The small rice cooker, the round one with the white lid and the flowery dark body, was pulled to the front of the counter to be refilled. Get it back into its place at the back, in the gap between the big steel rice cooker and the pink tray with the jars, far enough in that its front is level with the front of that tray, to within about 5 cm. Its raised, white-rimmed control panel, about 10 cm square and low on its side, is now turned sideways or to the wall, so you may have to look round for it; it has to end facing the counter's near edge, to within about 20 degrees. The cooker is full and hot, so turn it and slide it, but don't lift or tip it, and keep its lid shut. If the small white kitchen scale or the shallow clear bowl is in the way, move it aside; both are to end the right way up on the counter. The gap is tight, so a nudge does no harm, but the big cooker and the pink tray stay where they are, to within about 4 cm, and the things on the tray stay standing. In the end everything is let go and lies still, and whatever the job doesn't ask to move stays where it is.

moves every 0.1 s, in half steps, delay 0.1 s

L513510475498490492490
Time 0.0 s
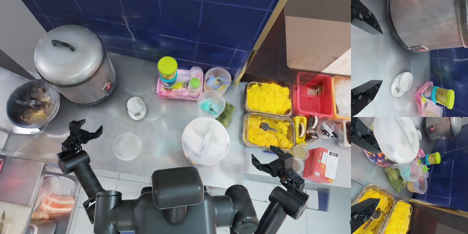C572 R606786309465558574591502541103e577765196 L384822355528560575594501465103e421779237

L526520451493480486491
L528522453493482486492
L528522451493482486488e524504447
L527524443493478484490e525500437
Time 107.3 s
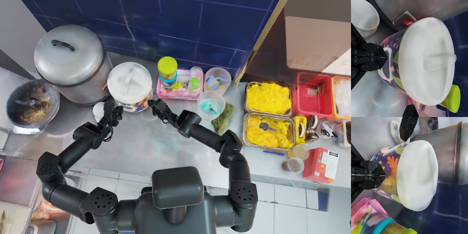C572 R461821386440549563569493572000e563757295 L419826378519567572595504470000e379734266

R504498498e504500500
R512494495498506502500e514500497
R526490491494512502500e528502495
R535490480490514502500e542502492
R543482472488514503500e551502488
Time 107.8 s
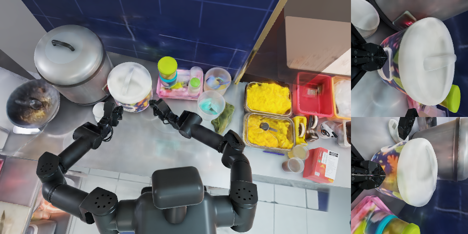C572 R465819384444550565575497567000e567757294 L419826378519567572595504470000e379734266

R550478462486514501500e561500485
R556472451486514501500e565496481
R555470441488512499500e569494479
R557468431488510495500e567492477
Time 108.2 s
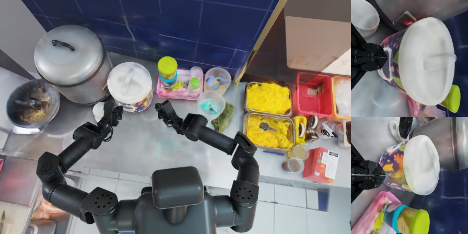C572 R476814375451557566581503558000e579756291 L419826378519567572595504470000e379734266

R553466426490506492500e565490475
R551462426492502492500e561488475
R545466428494500492500e555488476
R539470438496498492500e545488478
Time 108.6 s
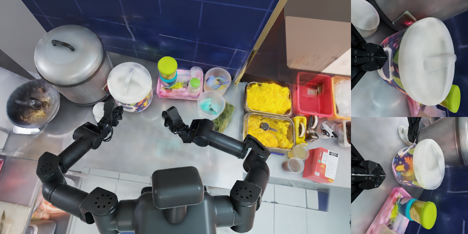C572 R487807360457565563583501555000e590754286 L419826378519567572595504470000e379734266

R530480449498498494500e533490482
R519488471e522494489
R507498486e510498496
R504502494
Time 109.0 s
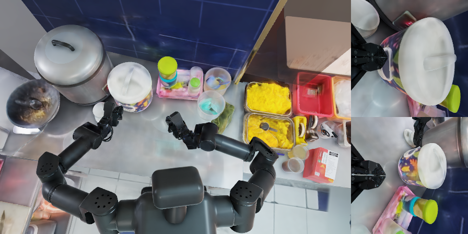C572 R490804354458566562583500556000e596752284 L419826378519567572595504470000e380734266

R502502496
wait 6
L510528500500494498517
L520556497498490496517
L532578489496490496514
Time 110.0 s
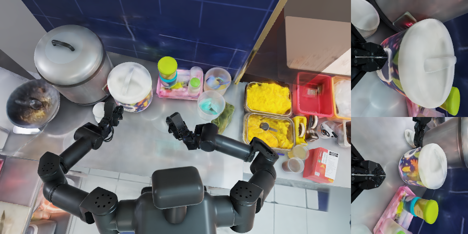C572 R490804353458566562583500556000e596752284 L420830378517567573596503474011e381736267

L522556489496494498505
L524558489496494496516
L520562497498488496515
L528570493496490496511
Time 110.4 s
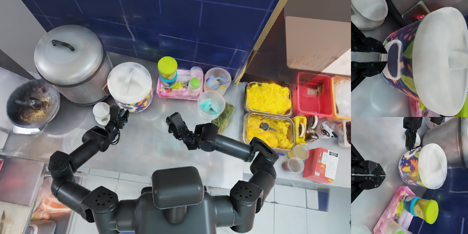C572 R490804353458566562583500556000e596752284 L424842377513567573598501481026e386743269

L522538501
L509508512
L501490518
L503482518
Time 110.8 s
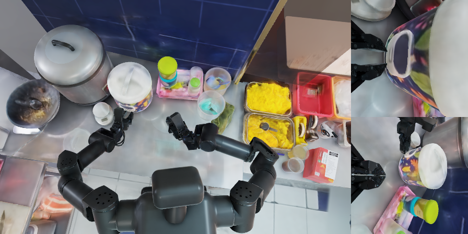C572 R490804353458566562583500556000e596752284 L426847378513569572598500482029e390747271

L505478516
L505478514
L501478516
L499478516
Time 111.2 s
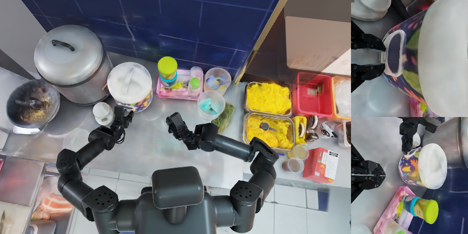C572 R490804353458566562583500556000e596752284 L427844379513569571598500482029e390746272

L501474518
L501470522
L503468524
L503464528
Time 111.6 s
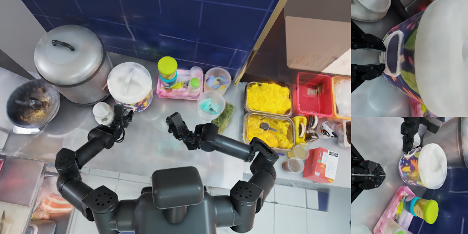C572 R490804353458566562583500556000e596752284 L427843379513570570598500482029e389745272

L503460532506498500500
L504456534506498498500
L506452538508498498500
L506450544508498498500
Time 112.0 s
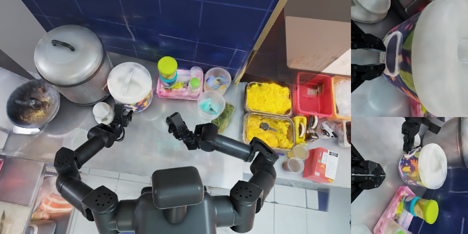C572 R490804353458566562583500556000e596752284 L427842379512572569598501482030e389744273

L506446546510500498500
L508442552510500498500
L506440552510498498500
L506438554512498495500
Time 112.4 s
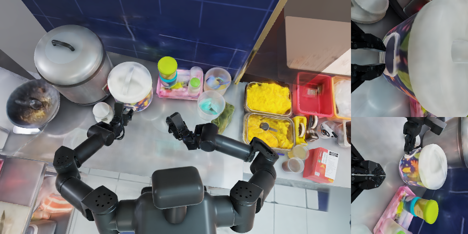C572 R490804353458566562583500556000e596752284 L427840381512573568598501482030e389743274

L506440554512498495500
L506440552512498497500
L506440552512498497500
L508438554512498497500
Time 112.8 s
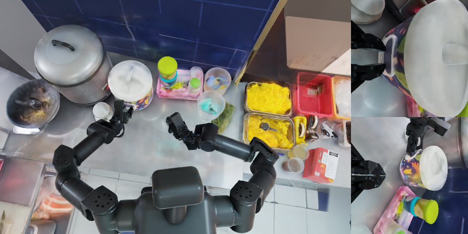C572 R490804353458566562583500556000e596752284 L427837383512572568598501482030e389741275

L508438554510498496500
L508438554510498496500
L508438554512498497500
L508438552512498497500
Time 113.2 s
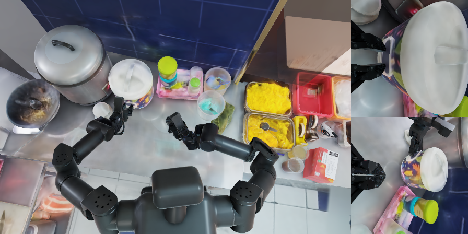C572 R490804353458566562583500556000e596752284 L428834386512572568598501482030e389740276

L508438552512498495500
L506438552512498495500
L506438552510500498500
L506438552510498498500
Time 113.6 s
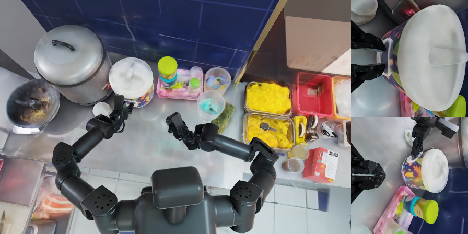C572 R490804353458566562583500556000e596752284 L428831388512572568598501482030e390740277

L508442548512498495500
L508450542512498495500
L503464524512498497500
L501472512510498498500
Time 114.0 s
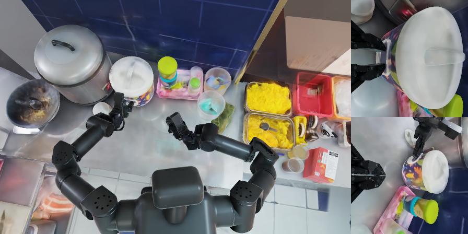C572 R490804353458566562583500556000e596752284 L429829389512571569598501482030e390739277

L498482502508500498500
L496490498506500498500
L496498494
L498504490
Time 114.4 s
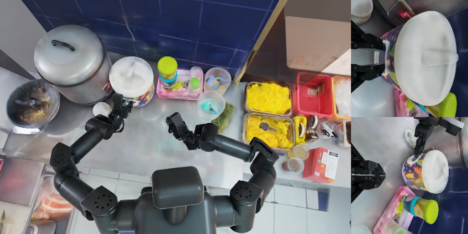C572 R490804353458566562583500556000e596752284 L428827389513568572598500483030e388739276

L499508486
L497508486
L497510486
L497510486
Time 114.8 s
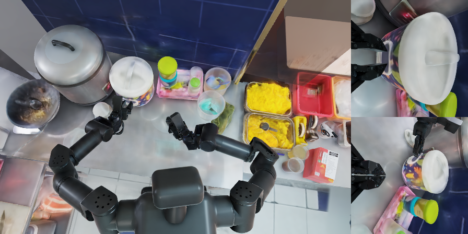C572 R490804353458566562583500556000e596752284 L428828386513568572598500483030e387739274

L500508492
L498504496
hold
hold
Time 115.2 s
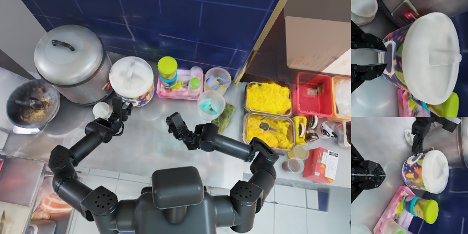C572 R490804353458566562583500556000e596752284 L428829385513568572598500483030e388741274

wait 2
L506532500500498500500
L510560502500494500500
L520580495
L516556495
L512550501498496500500
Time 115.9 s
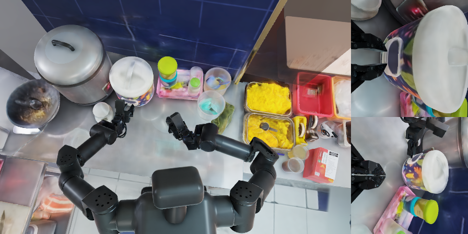C572 R490804353458566562583500556000e596752284 L430841386511568572599500485030e393746276

L511552514
L515532511
L510504510
L503486514
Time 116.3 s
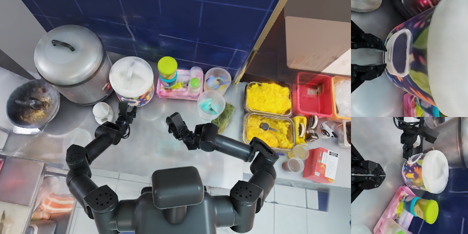C572 R490804353458566562583500556000e596752284 L431847387509569572599500487030e398750278

L501480516
L503478516
L503478516
L501476516
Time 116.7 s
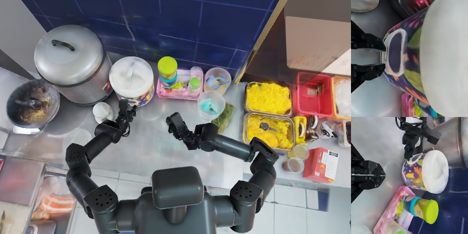C572 R490804353458566562583500556000e596752284 L432844389509569572599500486030e398749279

L501476516
L501472520
L503468522
L503464526
